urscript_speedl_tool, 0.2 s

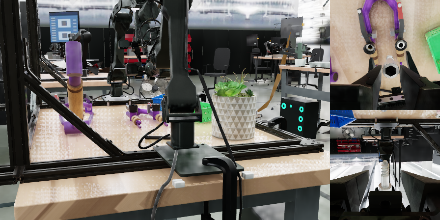R -75 92 1315, -37 23 90, -93 -2 -38, 49. L -78 58 1325, 5 98 -20, 99 -2 15, 20. Camera 269, 0 17 98, 100 0 0

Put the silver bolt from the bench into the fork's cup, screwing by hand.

speedl(in_tool([0.001, 0.005, 0.003, 0.00, 0.00, 0.00]), a=5) # right
rq_move(98) # right
speedl(in_tool([0.048, -0.011, -0.070, 0.00, 0.00, 0.00]), a=5) # left
rq_move(255) # left
